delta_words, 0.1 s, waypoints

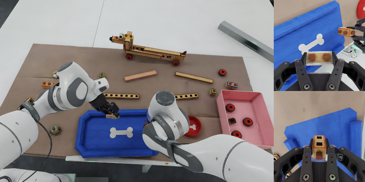R 92 891 306, -5 100 3, -25 1 -97, 32. L -106 819 346, 46 87 -21, 81 -50 -31, 63. Camera 975, 2 86 51, 100 -2 0

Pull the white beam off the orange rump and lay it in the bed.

R down 28 away 10 tipnear 1 tipright 3 close 32 L left 19 down 22 near 8 tipnear 10 ccw 9 tipleft 6 close 40
